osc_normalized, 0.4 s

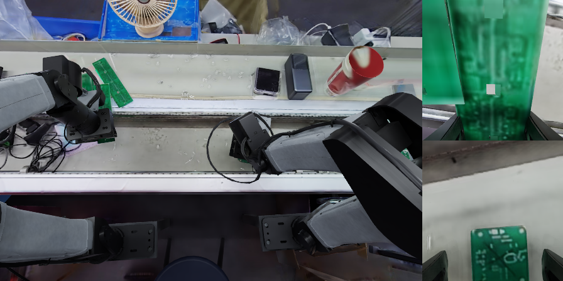R 244 -138 48, 38 -8 -92, -23 -97 -1, 74. L 272 276 120, 2 0 -100, 16 -99 1, 46. Camera 65 10 684, 30 -5 -95, -5 -100 3

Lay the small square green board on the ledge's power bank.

[-0.005, -0.002, -0.089, -0.003, -0.002, 0.041, -0.52, 0.000, 0.000, 0.000, 0.000, 0.000, 0.000, 0.25]
